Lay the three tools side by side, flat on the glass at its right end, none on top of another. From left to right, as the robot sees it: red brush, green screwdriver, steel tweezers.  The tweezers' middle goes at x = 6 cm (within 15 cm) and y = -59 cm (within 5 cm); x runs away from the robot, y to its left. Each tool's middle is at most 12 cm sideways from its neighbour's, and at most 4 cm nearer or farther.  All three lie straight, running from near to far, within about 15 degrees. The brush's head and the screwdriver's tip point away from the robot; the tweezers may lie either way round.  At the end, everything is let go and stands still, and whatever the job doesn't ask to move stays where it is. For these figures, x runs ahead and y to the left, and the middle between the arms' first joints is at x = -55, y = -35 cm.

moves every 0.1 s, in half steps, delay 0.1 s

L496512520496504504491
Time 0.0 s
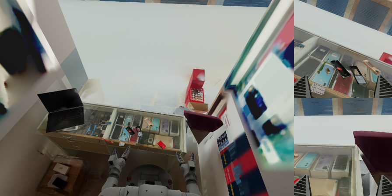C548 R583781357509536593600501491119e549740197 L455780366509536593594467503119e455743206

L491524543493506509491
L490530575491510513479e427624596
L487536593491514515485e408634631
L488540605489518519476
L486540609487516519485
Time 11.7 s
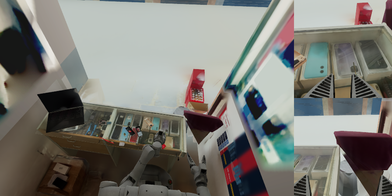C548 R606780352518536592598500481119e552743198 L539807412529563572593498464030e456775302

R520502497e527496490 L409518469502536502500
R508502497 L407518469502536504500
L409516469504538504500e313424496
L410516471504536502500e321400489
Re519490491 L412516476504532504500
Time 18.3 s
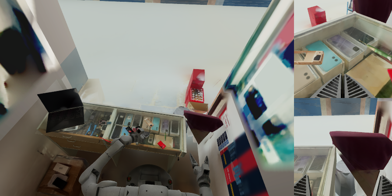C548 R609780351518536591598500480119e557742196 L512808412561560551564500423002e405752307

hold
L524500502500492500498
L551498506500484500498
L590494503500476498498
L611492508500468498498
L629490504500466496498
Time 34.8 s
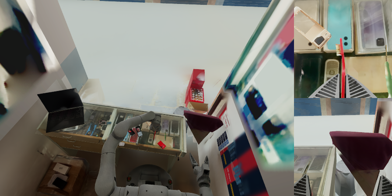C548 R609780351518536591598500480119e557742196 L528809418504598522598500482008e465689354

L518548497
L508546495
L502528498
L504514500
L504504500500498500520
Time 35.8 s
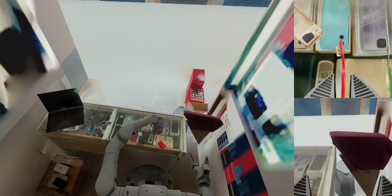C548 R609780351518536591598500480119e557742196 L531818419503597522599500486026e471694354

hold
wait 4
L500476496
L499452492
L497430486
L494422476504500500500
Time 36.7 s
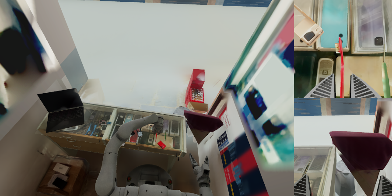C548 R609780351518536591598500480119e557742196 L531813416503598522599500485026e469691354

L491426463508500497500
L490434451512500497500
L489450459510500497500e457438487
L490462471506500500500e479444486
L499470490
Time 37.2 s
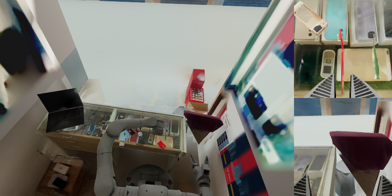C548 R609780351518536591598500480119e557742196 L529799405504596528599500484026e457678353

L502484500
L498496502
hold
hold
hold
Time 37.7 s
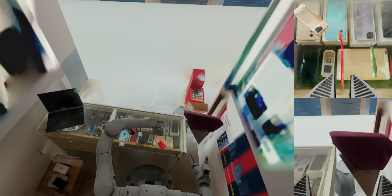C548 R609780351518536591598500480119e557742196 L530797405504596528599500484026e456675352

hold
hold
hold
hold
hold
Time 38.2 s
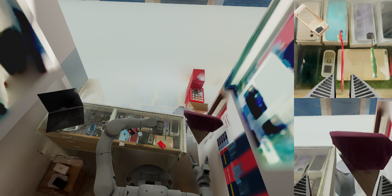C548 R609780351518536591598500480119e557742196 L529797405505596528599500484026e456675352

hold
hold
hold
hold
hold
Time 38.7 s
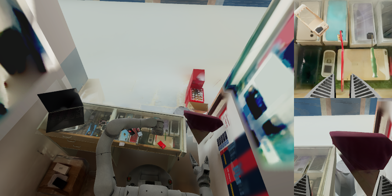C548 R609780351518536591598500480119e557742196 L529797405505596528599500484027e456675352

done
